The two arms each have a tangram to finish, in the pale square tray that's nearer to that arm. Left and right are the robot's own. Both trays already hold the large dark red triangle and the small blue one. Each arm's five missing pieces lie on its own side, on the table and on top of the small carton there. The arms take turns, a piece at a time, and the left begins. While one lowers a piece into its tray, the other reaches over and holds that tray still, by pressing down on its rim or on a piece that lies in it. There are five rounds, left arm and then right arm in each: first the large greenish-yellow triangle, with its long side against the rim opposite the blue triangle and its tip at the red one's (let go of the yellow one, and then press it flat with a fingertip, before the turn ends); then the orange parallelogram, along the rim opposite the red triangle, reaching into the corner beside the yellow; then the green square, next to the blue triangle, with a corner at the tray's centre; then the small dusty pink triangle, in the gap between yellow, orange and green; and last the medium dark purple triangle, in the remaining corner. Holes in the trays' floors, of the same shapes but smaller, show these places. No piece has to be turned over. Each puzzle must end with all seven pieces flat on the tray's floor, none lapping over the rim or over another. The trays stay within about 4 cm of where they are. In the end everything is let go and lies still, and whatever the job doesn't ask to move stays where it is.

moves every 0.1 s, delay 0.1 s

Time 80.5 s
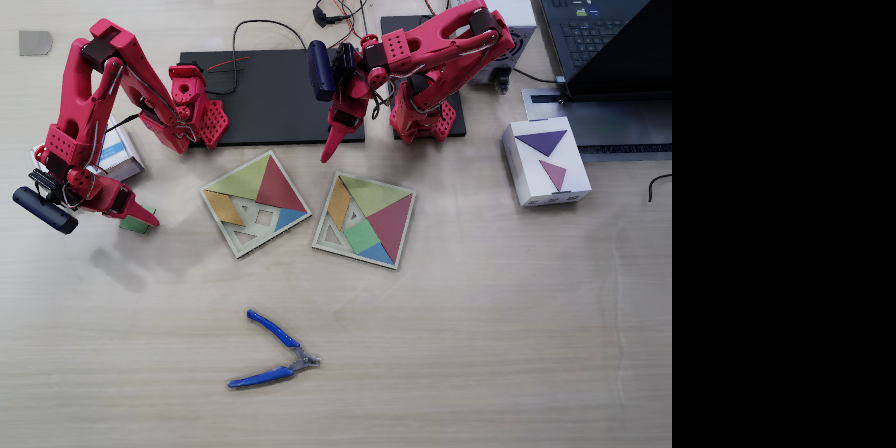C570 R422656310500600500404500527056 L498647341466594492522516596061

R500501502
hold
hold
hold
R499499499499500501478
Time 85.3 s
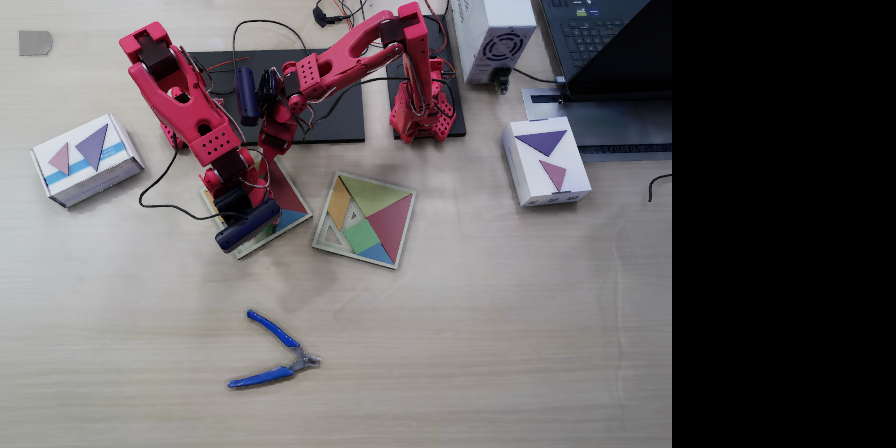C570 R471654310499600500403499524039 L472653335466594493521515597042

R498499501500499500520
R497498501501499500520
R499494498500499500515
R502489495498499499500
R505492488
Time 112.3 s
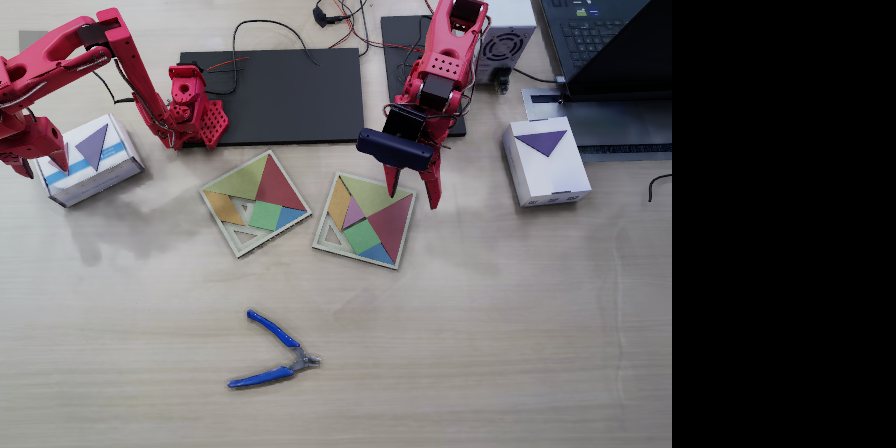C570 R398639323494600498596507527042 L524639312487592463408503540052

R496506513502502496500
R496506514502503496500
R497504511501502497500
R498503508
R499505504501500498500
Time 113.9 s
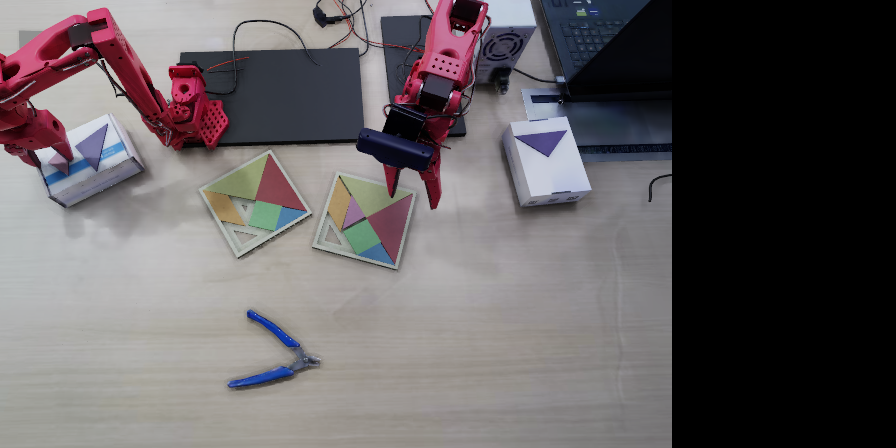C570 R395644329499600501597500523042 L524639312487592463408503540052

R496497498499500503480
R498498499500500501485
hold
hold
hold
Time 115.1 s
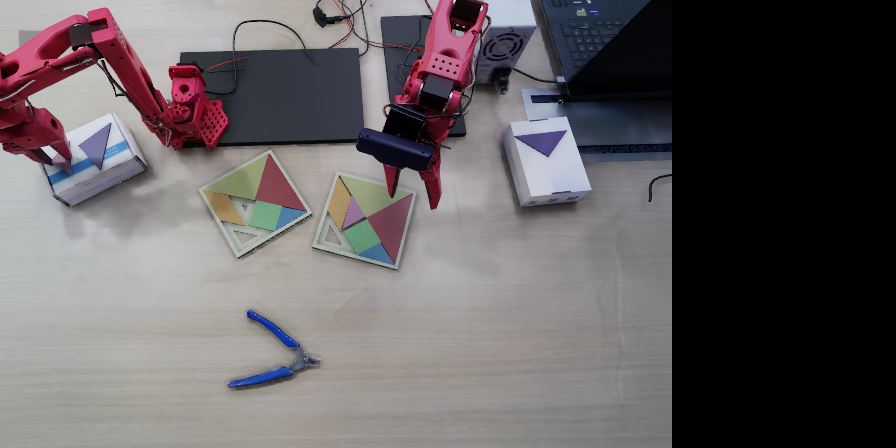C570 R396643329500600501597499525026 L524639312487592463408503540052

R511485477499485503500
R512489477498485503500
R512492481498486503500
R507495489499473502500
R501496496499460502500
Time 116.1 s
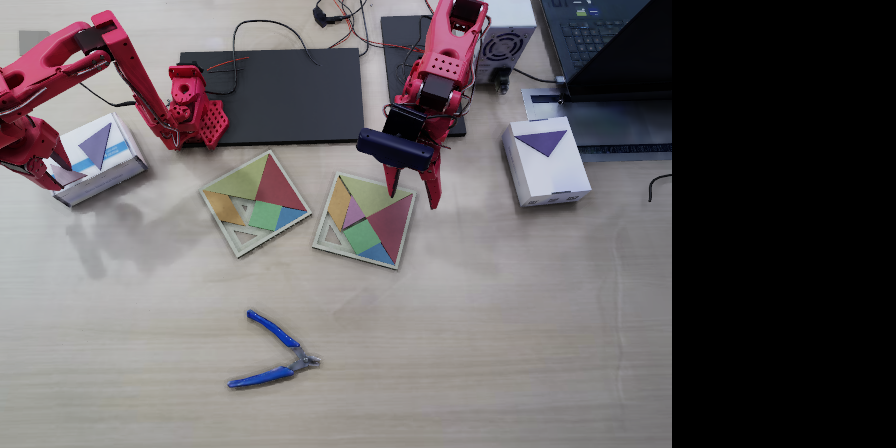C570 R403638318500600500521500598026 L524639312487592463408503540052

R498498499499457502500
R497498499499458502500
R497498500500458501500
R506498493500470501500
R515499487500482500500
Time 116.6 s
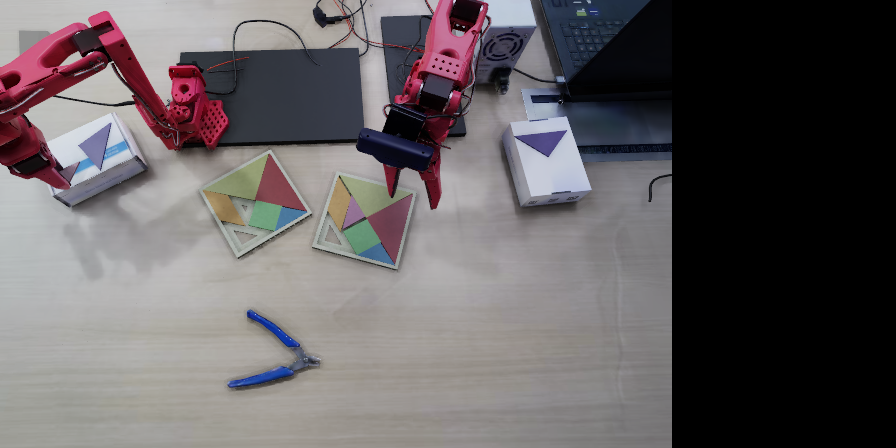C570 R404638317500600500444500583026 L524639312487592463408503540052

R522499482500483500500 L496501498499502501500
R524498481499482501500 L491502496498504501500
R524498481498481502500 L487503495498506501500
R524498482498481502500 L484505495498508501500
R526499485498481502500 L478504493496510502500
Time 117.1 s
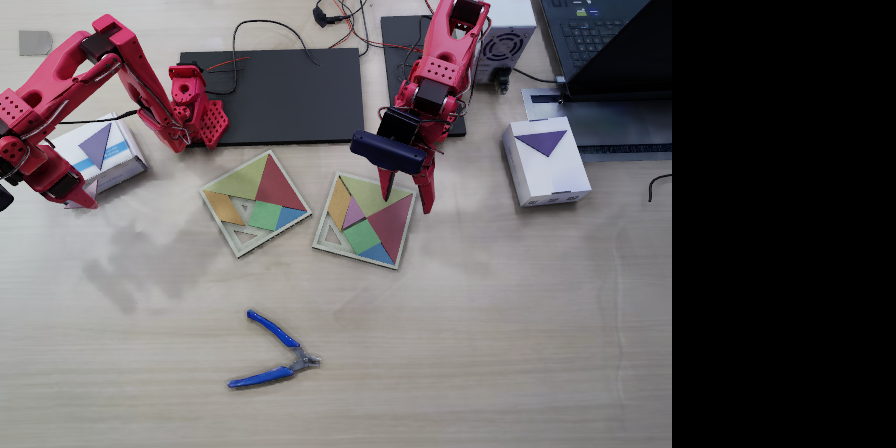C570 R416638309501600501422500563026 L521640310484591462411503545052

R528500487498481501500 L474503492495512503500
R528501490498481501500 L472505494495512503500
R528501491498481501500 L471506495495512503500
R529502494498481501500 L470506497496513503500
R529502495497481501500 L469506498496512503500
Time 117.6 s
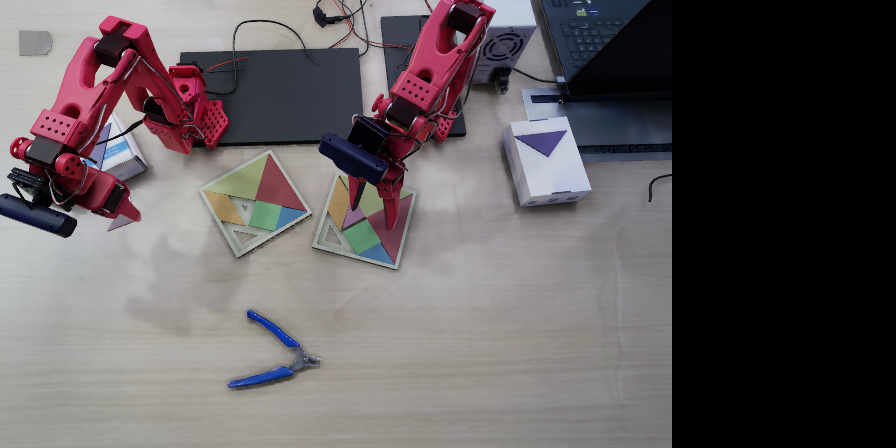C570 R431639304500600502406500533026 L509644307473588461421503562052

R529503498498481500500 L470507501496512504500
R528503500498481500500 L472507502496511504500
R528504502498481500500 L475507503497509503500
R528504503498481500500 L477507503498508503500
R527505506498481500500 L484510503499506502500
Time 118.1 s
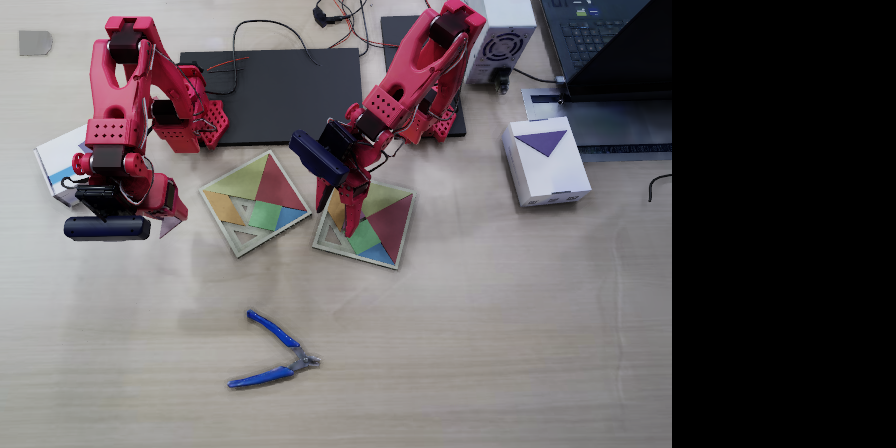C570 R446641305500600502400500499026 L496649308462585463434503575052

R526505507497481500500 L490513504499505501500
R525506509497481499500 L495511503
R525508511498481499500 L497508502
R522509512499482499500 L501508504502501498500
R518508511499485499500 L503507505503501496500
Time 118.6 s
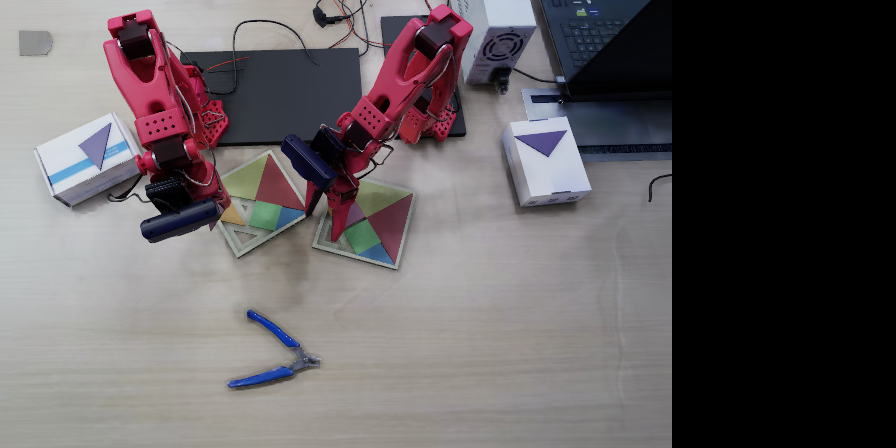C570 R459645311499600501406500465026 L493653308459583463437503577052

R512505507498490499500 L502505505503501497500
R508506505498493499500 L501504504
R507507504499494499500 L501504503
R506507505499494500500 L500503503
R505506503499495499500 L501503504
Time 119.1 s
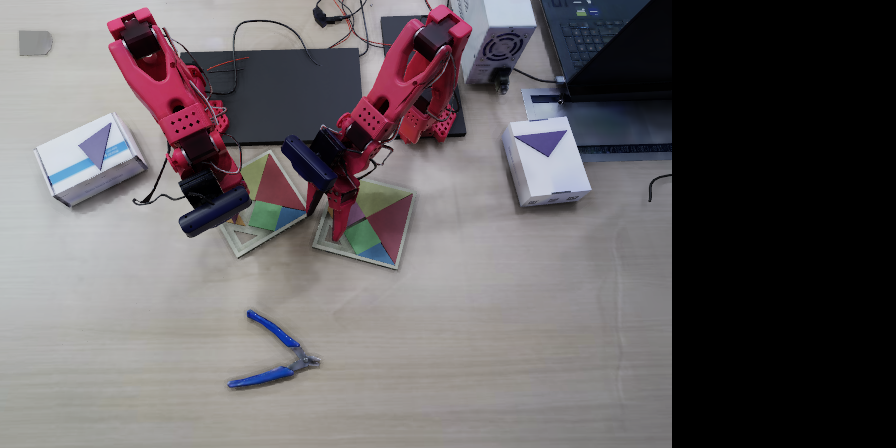C570 R464649315500600500413500450026 L493654308460584464437503577052

R504504502499497499500 L501503503
R502505501 L500503503
R501506500 L500503503
R501507500 L500502502
R501507499 L501502502
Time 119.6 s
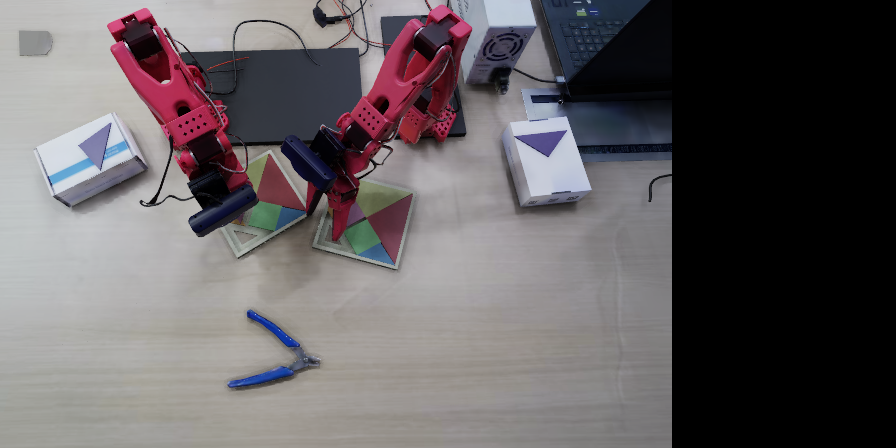C570 R465652315500600500415500447026 L493654309460584464437503578052

R501504500 L501502502
L500502502
L501502501
hold
hold
hold
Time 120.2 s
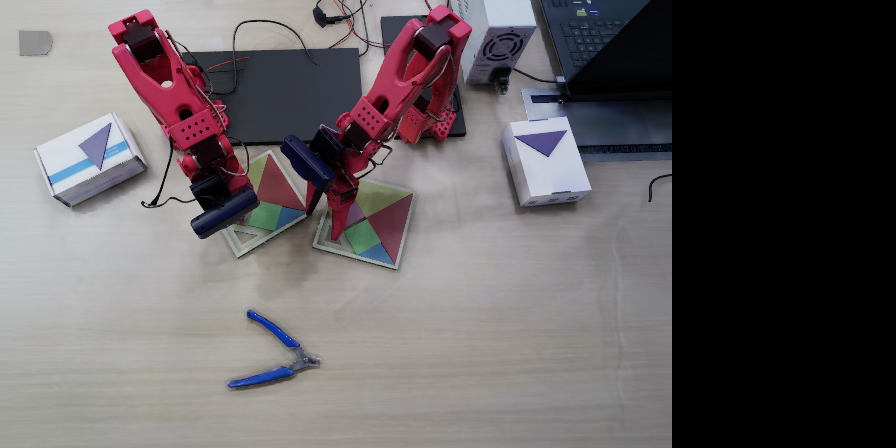C570 R465653316500600500415500447026 L493654309460584464437503578052

hold
hold
R500501501500499500521
R500502501501500500521
R502502503501501501516
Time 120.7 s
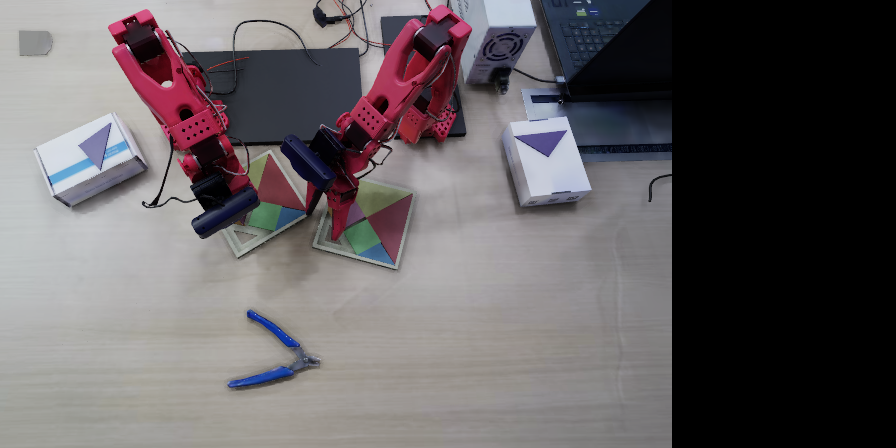C570 R465653316500600500415500447037 L493654309460584464437503578052

R505501504
R507500503499501500500
R509498501498501499500
R506498500 L498489497498499502500
R503499499 L496477493497499504500
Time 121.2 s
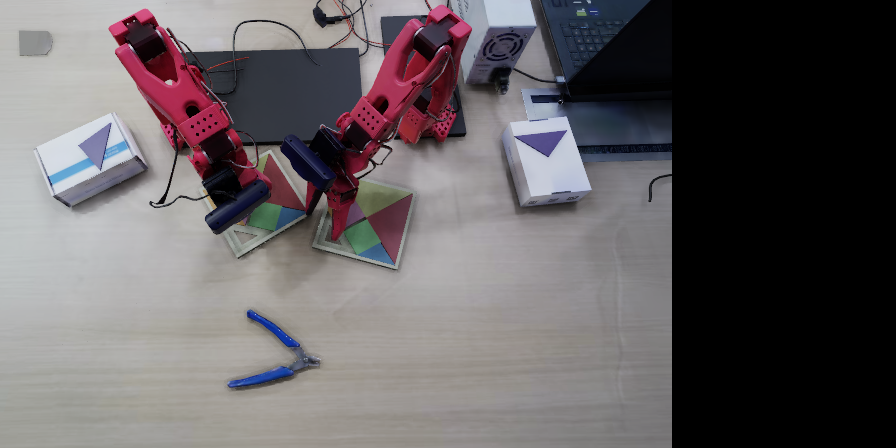C570 R468654317500600500415500447046 L493654309460585465437503578052

L496480493497499504500
L493484492495499506500
L494487492495499506500
L494487492495499505500
R501494500500503500500 L494488493496499505500
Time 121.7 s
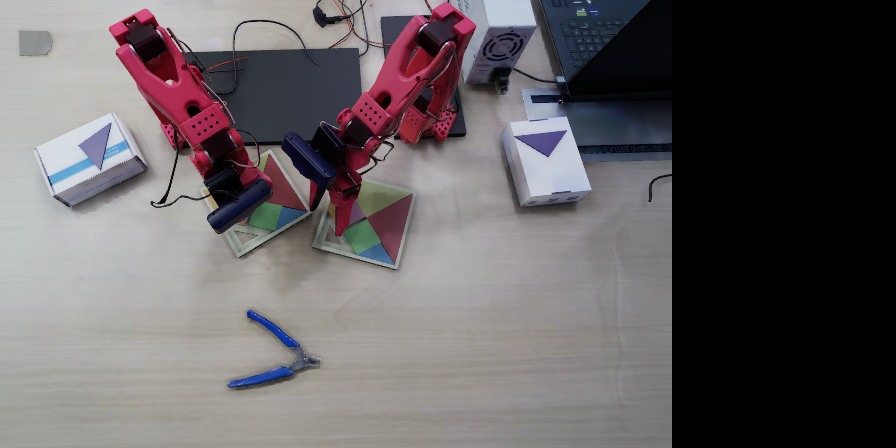C570 R468654317500600500415500447046 L494653310463587467437503578052

R501488501500505500500 L494488493496499505500
R504487501498510498500 L496492495497500503500
R507489500497514497500 L498495497498500502500
R507492502497516497500 L507493496498500499500
R507492501497517496500 L515490494498500496500
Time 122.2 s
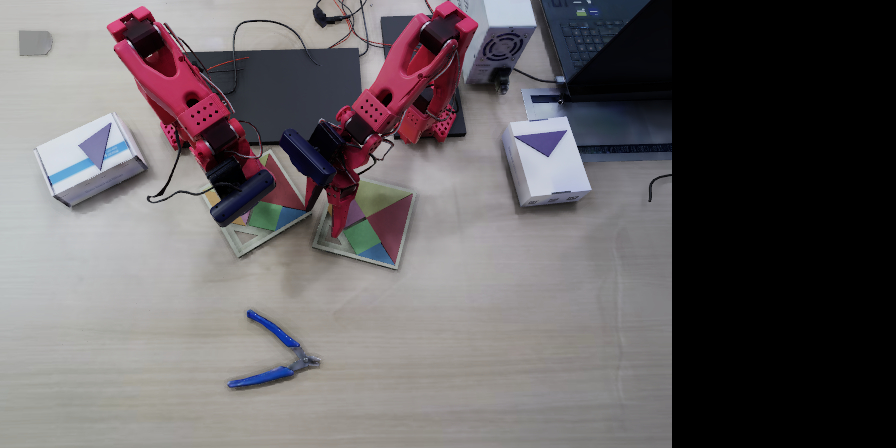C570 R470650318501600498407501463046 L493650309460584464438504578052

R506495501498515497500 L525490490496500493500
R505498502499513497500 L531491488494501491500
R505498501498511497500 L530494489495501491500
R505498501498510497500 L531495492496501490500
R506498501498511496500 L535496493497501489500
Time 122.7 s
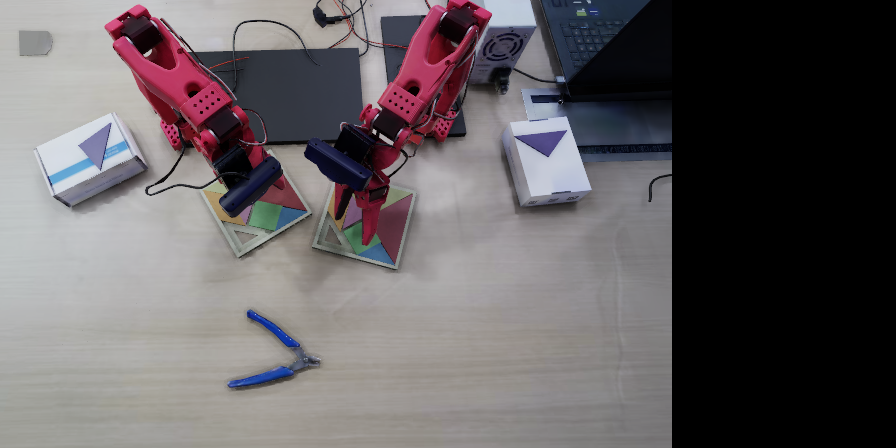C570 R473648318505600495401504488046 L505644303470585457441519578052

R506497502498511496500 L537496493497501488500
R505498503499511497500 L536496496498501488500
R504499502500512497500 L537497499500501488500
R504499502500511497500 L535498500500501488500
R504499502500511496500 L534496501501501488500
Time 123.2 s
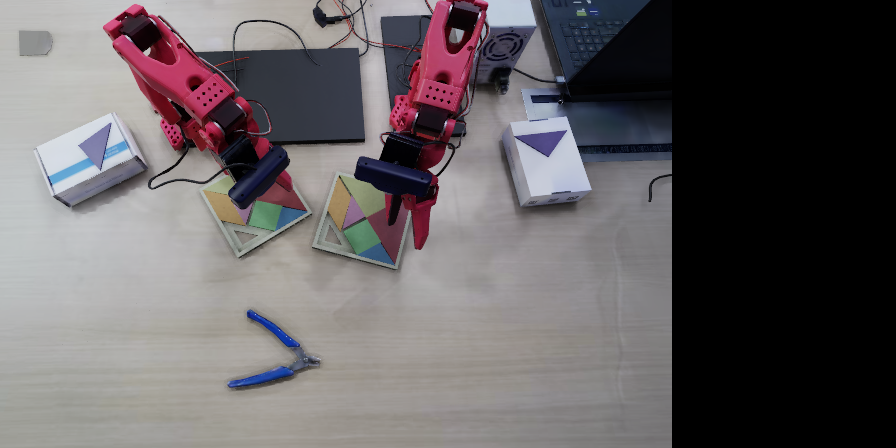C570 R476647319510599491401511511046 L526641300490588453450536579052

R505499502500512496500 L536495503502502487500
R504499503500511496500 L533495503501502489500
R505499503500511496500 L532496506503502489500
R505500503500512496500 L534496509506502489500
R504500503501511496500 L532496509506501490500
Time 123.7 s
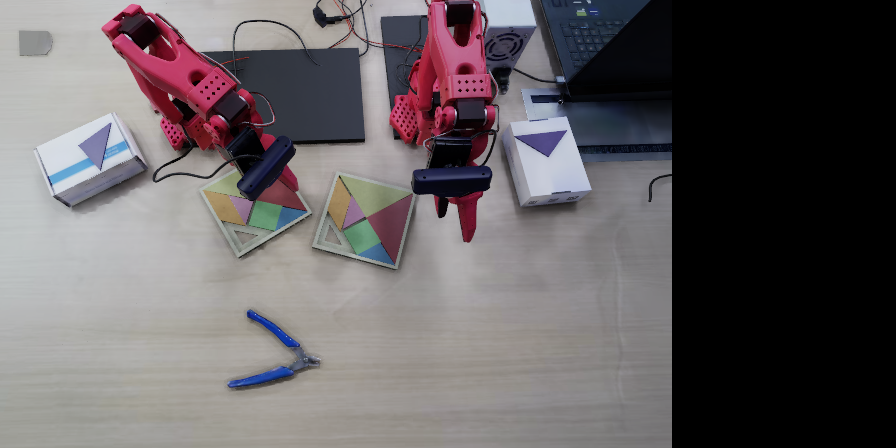C570 R478646320514598489406517530046 L542640303506591459461540583052

R504500502501511496500 L531497512507502491500
R505500502501511496500 L532498515510503492500
R504500503501510496500 L530498515509502493500
R504500504501510496500 L528499517510502495500
R504500504501511496500 L529499521512503497500
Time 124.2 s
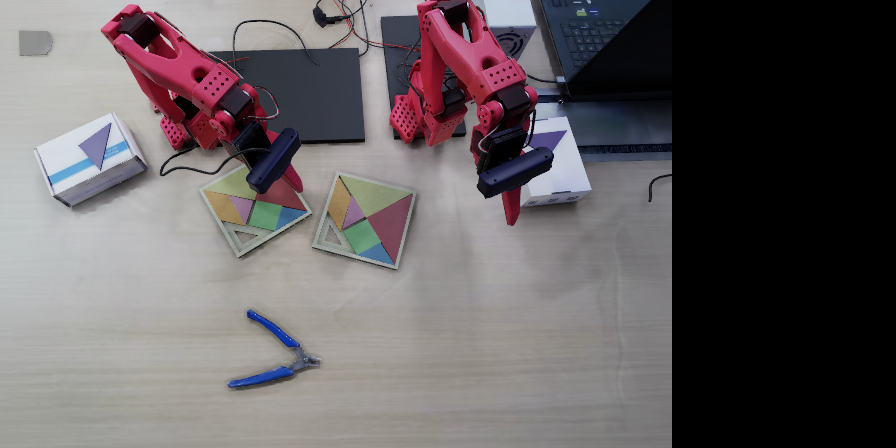C570 R481646321518598487416522549046 L558638311518594472472532591052

R504500503502511496500 L528499521511504498500
R505500503502511496500 L526499523511504500500
R504500503502511496500 L524500526511504502500
R504500503502511496500 L524500526510504503500
R504501504502511495500 L522502528509504506500
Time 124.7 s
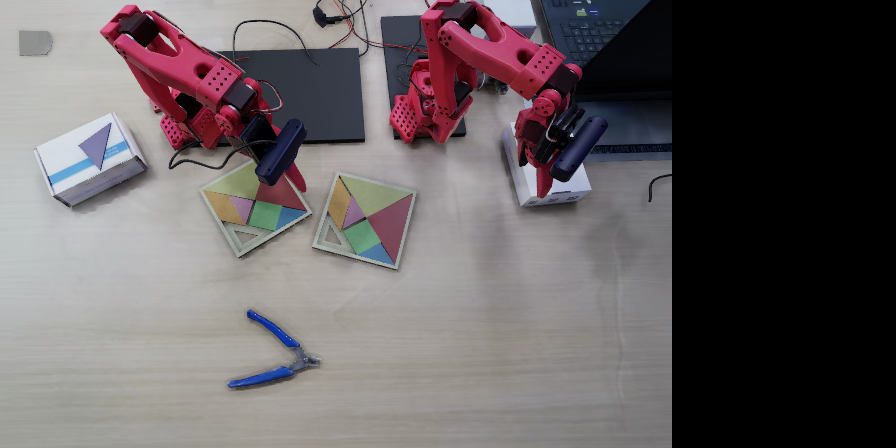C570 R483646322523596486431526568046 L573639324516598493481510598052

R505501505503512495500 L520502529508505507500
R504500504503510496500 L517502526506504507500
R504500504503511496500 L513506523504504507500
R505500504503512495500 L511508521503503506500
R504501503502509496500 L507507516502502505500
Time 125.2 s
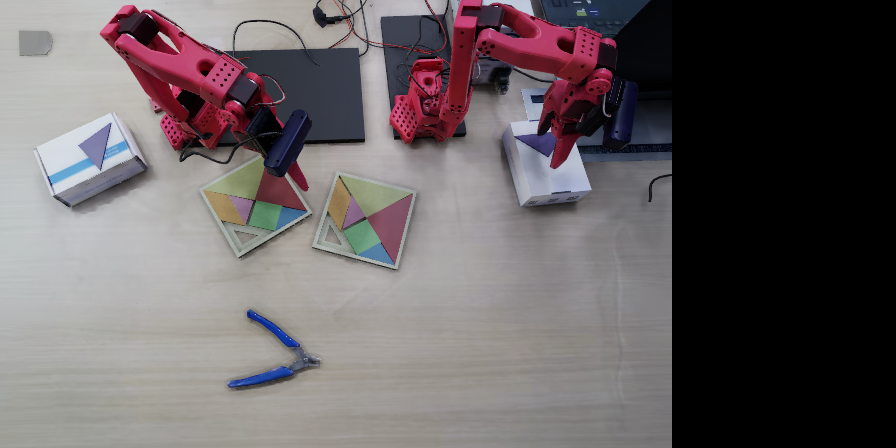C570 R486646324528595485450527582046 L580641338502600503489498599052

R503502504504511496500 L504509507
R503503505505513496500 L501512502
R502503504503509498500 L500510501
R503502505504510497500 L499506502
R504501506505513495500 L500502501
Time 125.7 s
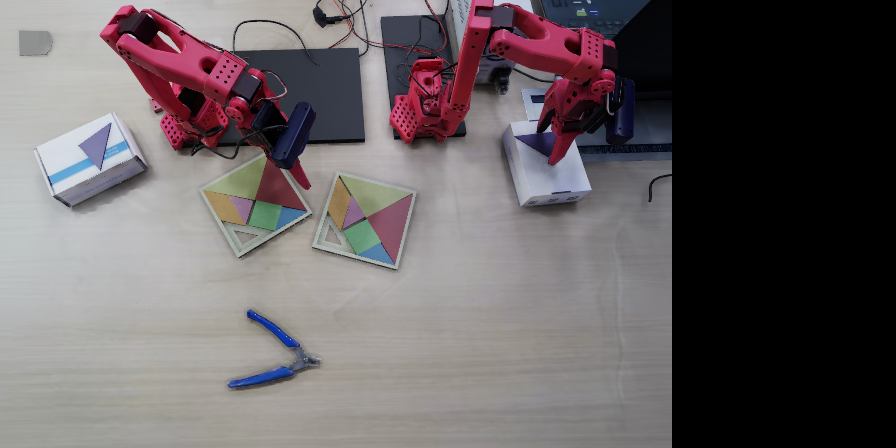C570 R488646325532594485468525591046 L582645339502600503490497599052

R502502504503508497500 L499502501
R502502503503508497500 L499502501
R504502504505512496500
R502502504504507498500
R501502503503505499500
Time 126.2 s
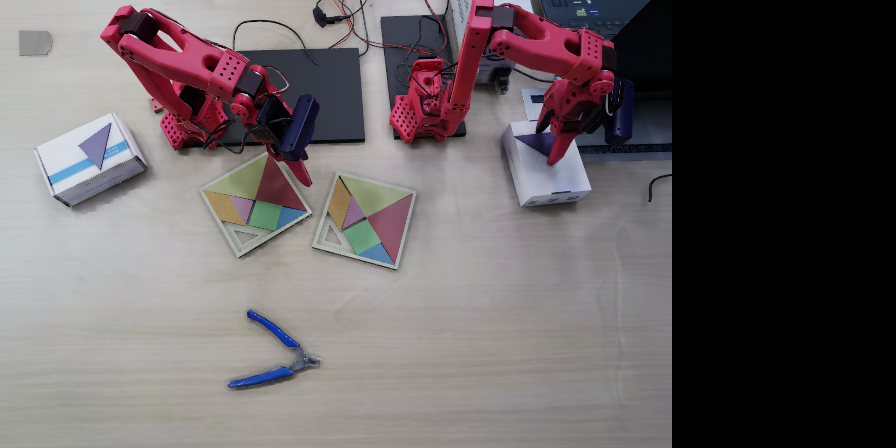C570 R490646327536592486487520597046 L581645339501600503490497599052

R502501503503507498500
R502501503503506498500
R501501502502505498500
R500502501
R499502501
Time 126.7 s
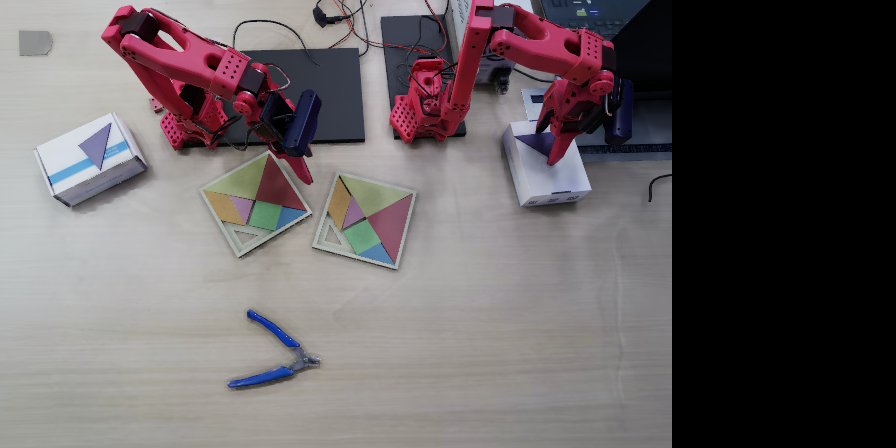C570 R491646329539591486498516599046 L581645339501600503490497599052

R498502501
R498501500
hold
hold
hold
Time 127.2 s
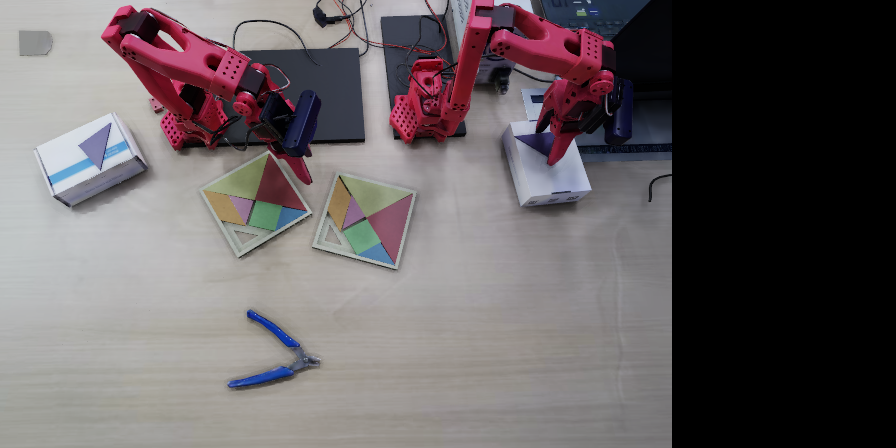C570 R491647329538591486498516599046 L581645339501600503490497599052

hold
hold
hold
L501499500500500500481
L502498500500500499481
L501498500500500499487
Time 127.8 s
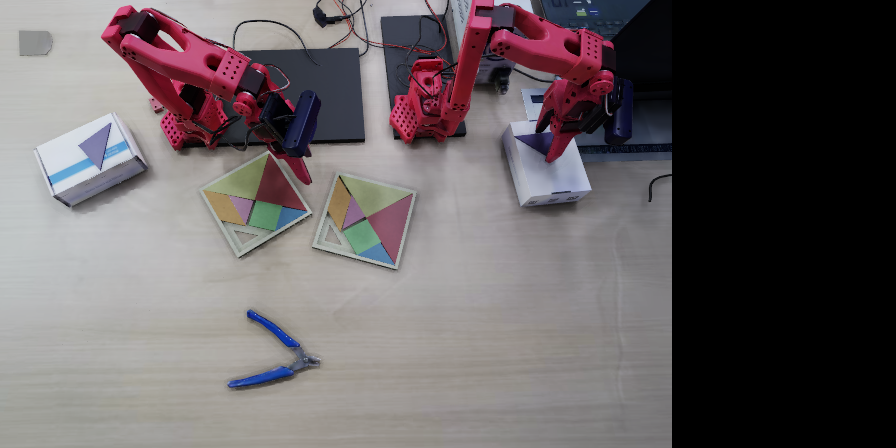C570 R490647329538592487498515599046 L582645339502600503490498599042

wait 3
L500500500500500500506
hold
hold
R500501500500500500507 L498492494500501501500
R500500500500500500507 L497484489500502501500
L496484477500508500500
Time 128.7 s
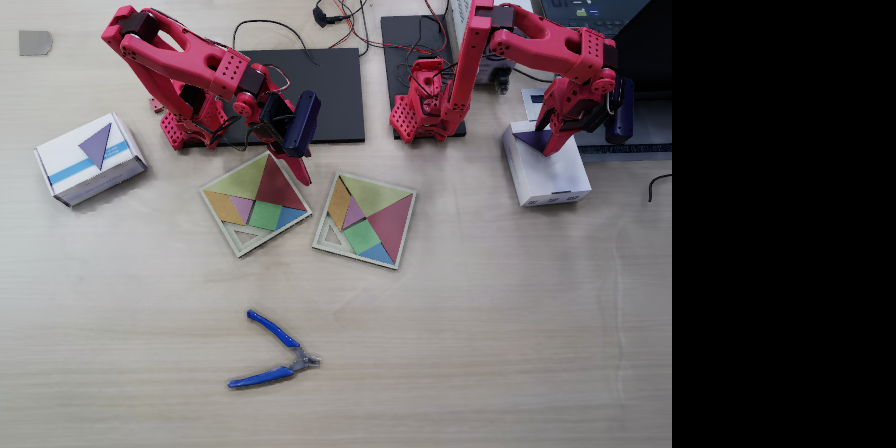C570 R490647329538592487498515599052 L580643338498600504492496600037

L495487467500512499500
L495490469500511499500
L492494471500511499500
L487496468500512499500
L485496466500513499500
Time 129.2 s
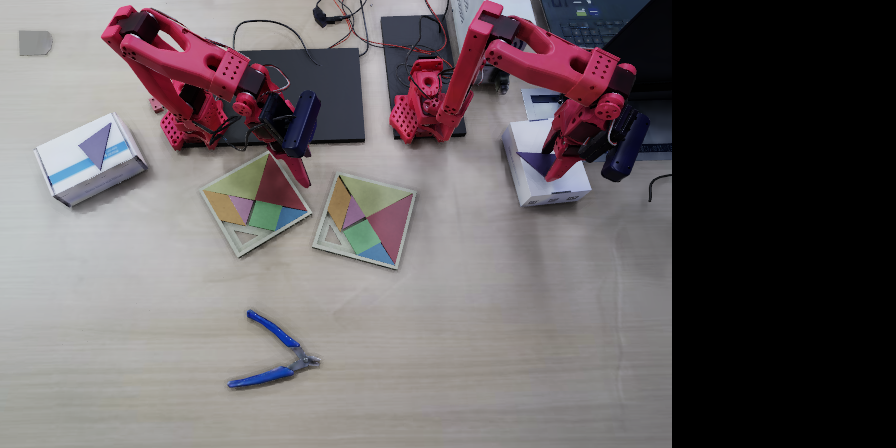C570 R490647329538592487498515599053 L577639324500600504510496599037

L492497479499508499500
R503500499500500499500 L488499481500507499500
R506499498499500497500 L481499475500510500500
R508499498499499497500 L477499470500513500500
R505500499 L487499481499508499500
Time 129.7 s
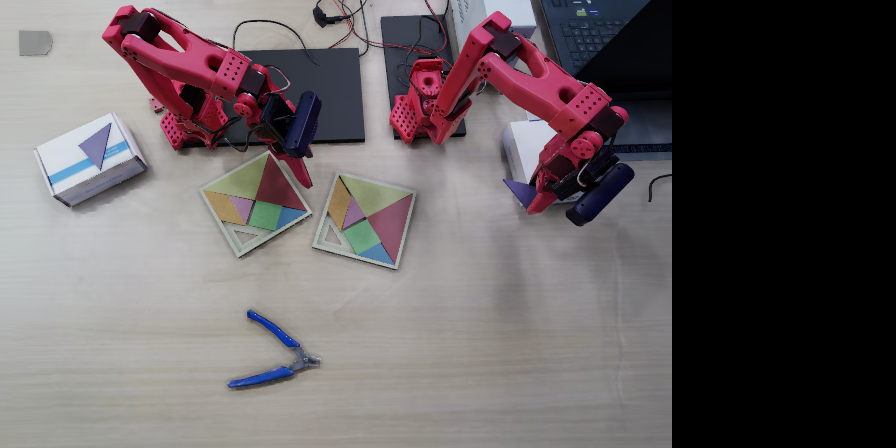C570 R491647329539591486498516599053 L568638310501600504529496596037

R507500498499500497500 L483500484499508499500
R509501497499500496500 L475500480499510499500
R510502496499501496500 L470501476500512500500
R507500497499501497500 L483500485500507500500
R508501497499500497500 L481500487499508499500
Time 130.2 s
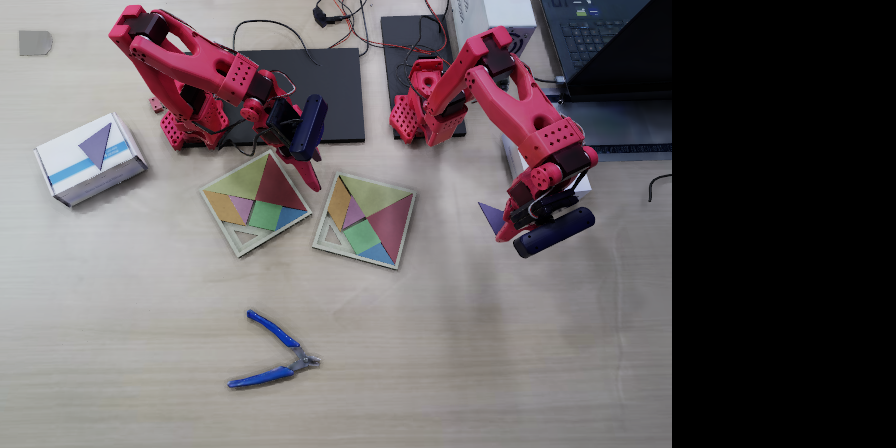C570 R495648328543589485499517598053 L558639301501600504544496590037

R511502496498500495500 L472501485499510499500
R512503495498500495500 L466502483500512500500
R508501497 L480500489499507500500
R507501497499501497500 L478501491498507500500
R509502496499501496500 L470502490498509500500
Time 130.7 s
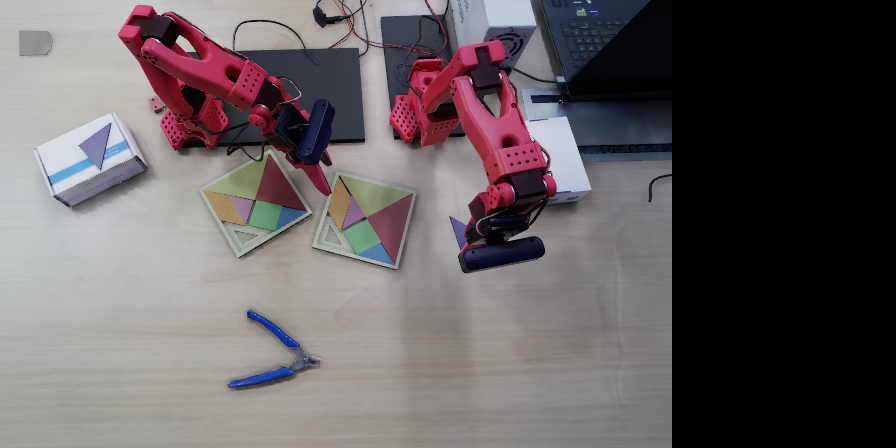C570 R499649326548586483500519598053 L547640296502600504555495583037

R510503496499500496500 L463503489498512500500
R506501497 L478501491498507500500
R503502498 L476502495498507500500
R504503498 L468503497499509500500
R505505498499500498500 L461505499500511500500
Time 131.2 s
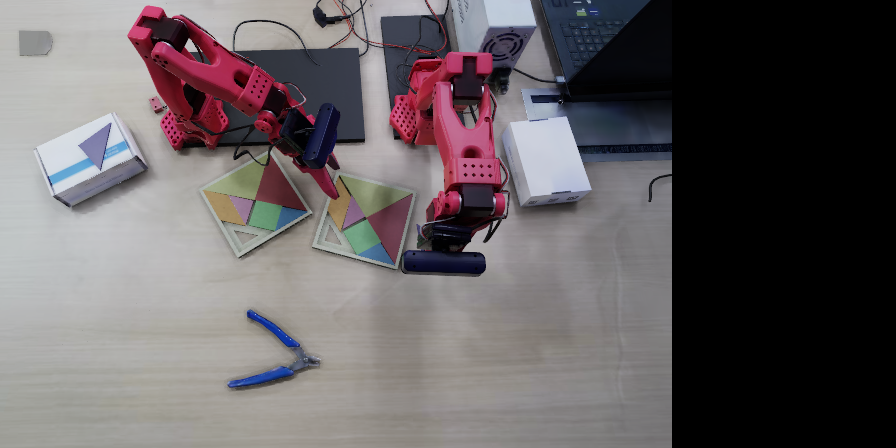C570 R502650325551584482500520598053 L533641293503600503567495574037

R503503498 L477502498499506500500
R499503499500501500500 L476502501498507500500
R497505500 L468504503499509500500
R497507500501500502500 L462506505499511500500
R497506500 L477503502498506501500
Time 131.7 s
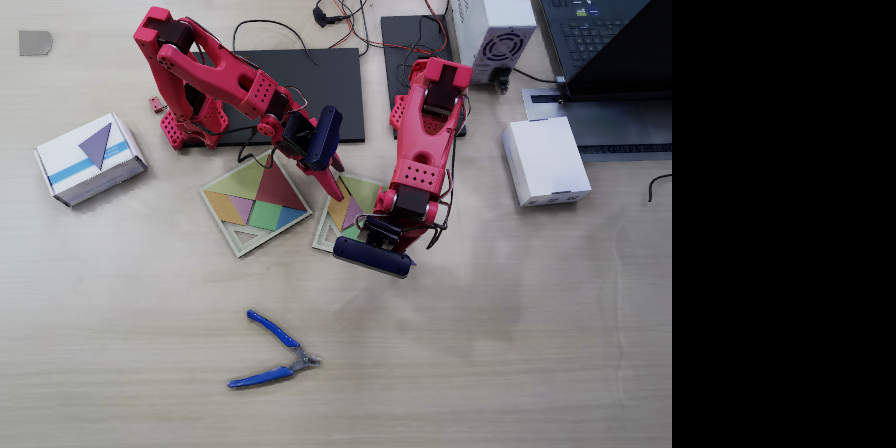C570 R503651325554582482501521598053 L517644294504600504578494563037

R496506501501500503500 L477503505498507501500
R495506501501500503500 L472506509499508500500
R494507501501501504500 L470507510500509500500
R494505501501501504500 L481503504499505501500
R495504500501500503500 L486505505499504501500
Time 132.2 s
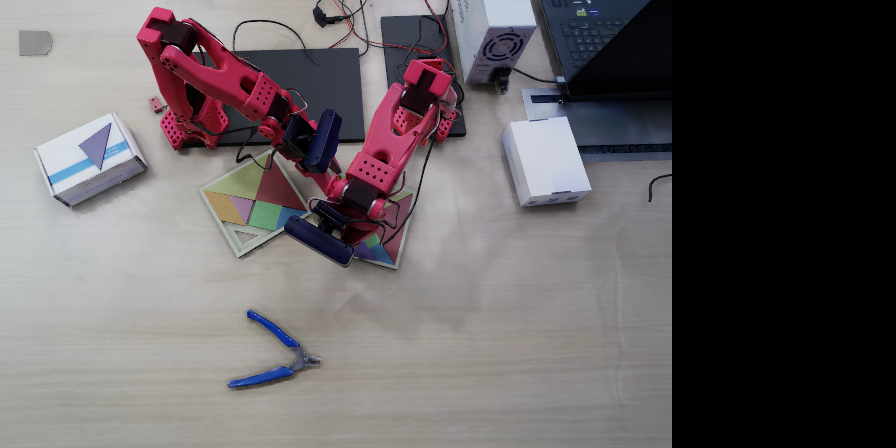C570 R502653325552584482501520598053 L506647298505600503585494553037

R496504500 L487507506499503500500
R496504500 L488508507500503500500
R496504500 L490507506500503500500
R496504500 L491505505
R497503501 L494504503500502500500
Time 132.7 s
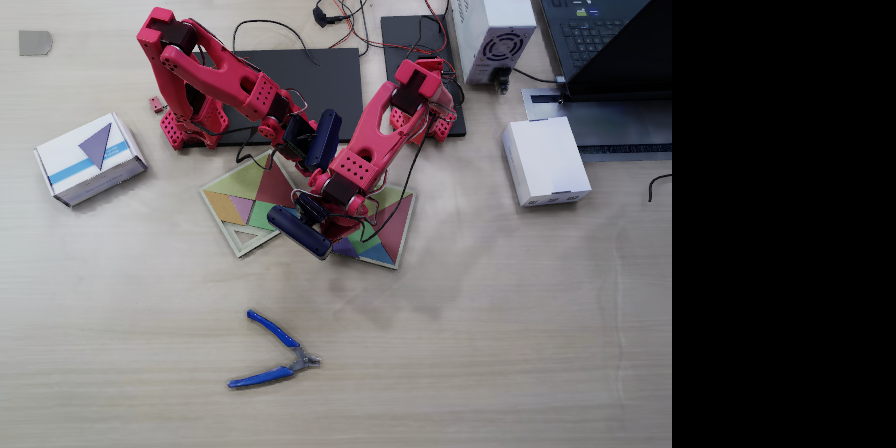C570 R502653325552584482501520598053 L500650300505600502587495549037

R497503500 L496505501
R498502500 L497506501
R498502500 L498508502
R498502501 L498508502
R498502501 L497504501
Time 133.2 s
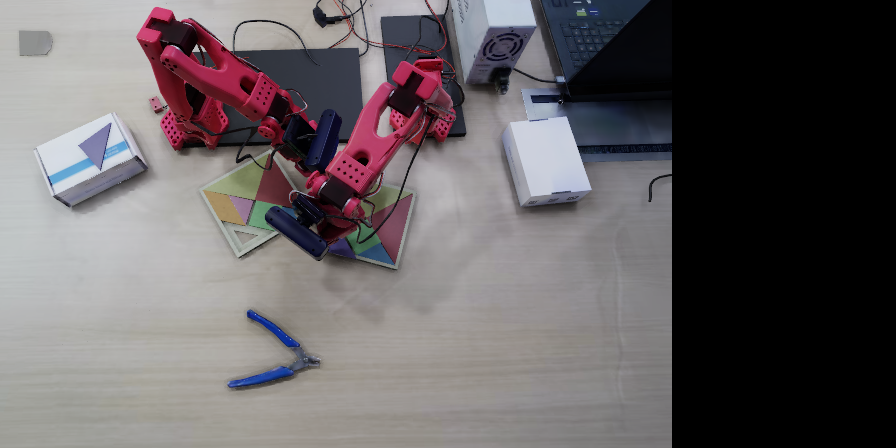C570 R502653325552584482501520598053 L500653300504600502587495549037

R498502500 L497501501
R499502500 L497500501
R499501500 L497500501
L497500501
hold
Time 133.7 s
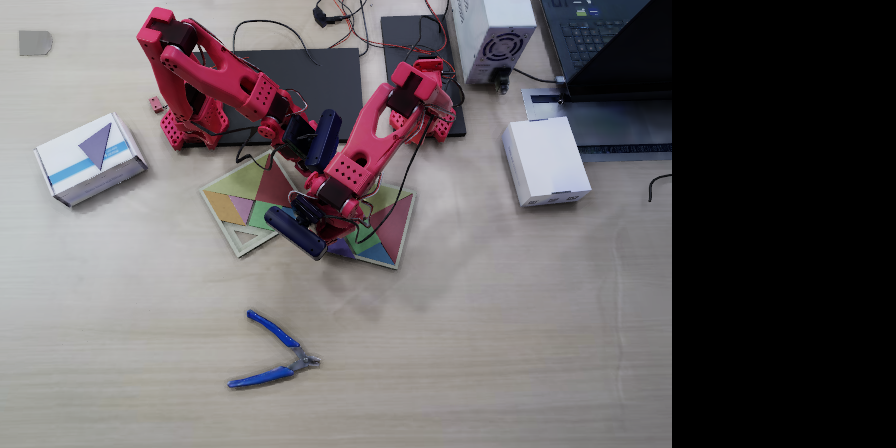C570 R502653325552584482501520598053 L499653300505600502588495548037

hold
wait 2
L501499499500501500540
L503498499500501500540
L502495498500501500540
L501492497500500500521
